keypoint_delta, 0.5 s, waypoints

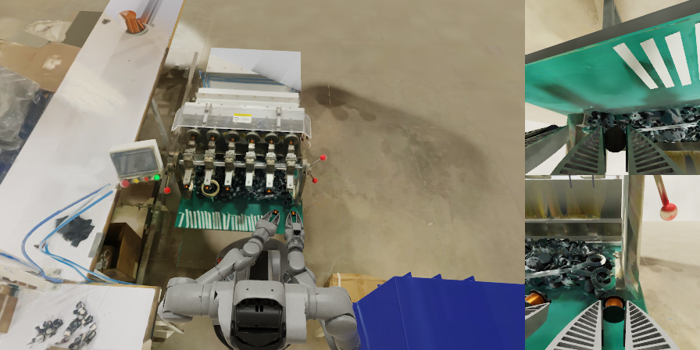R 192 1418 691, 5 35 94, 100 0 -6, 26. L 93 1410 692, 37 46 81, -91 -1 42, 26. Camera 1469, 2 83 55, 100 -2 0

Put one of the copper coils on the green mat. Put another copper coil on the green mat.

R502536509478499502521499499 L505545514487498509525498488
